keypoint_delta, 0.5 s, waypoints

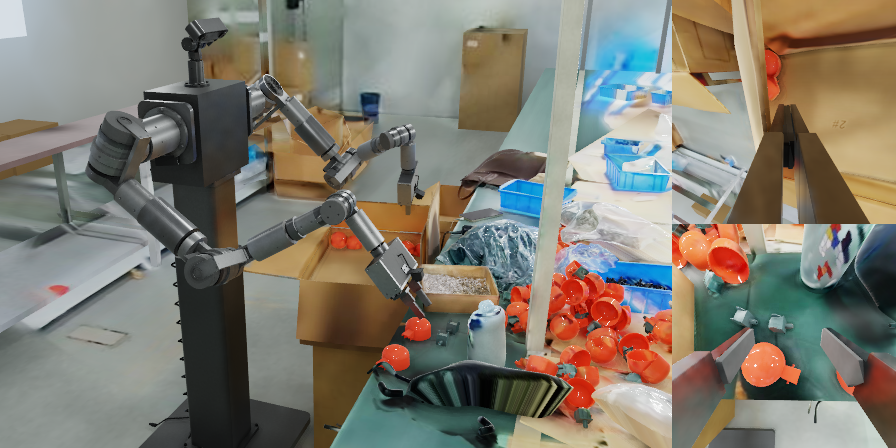R 197 702 1372, 60 77 -22, -34 0 -94, 57. L 244 738 2152, 6 96 27, -25 28 -93, 0. Camera 1093, 0 34 94, 100 0 0

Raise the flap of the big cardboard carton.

R534545498498501496501501505 L533442629484504437484515438
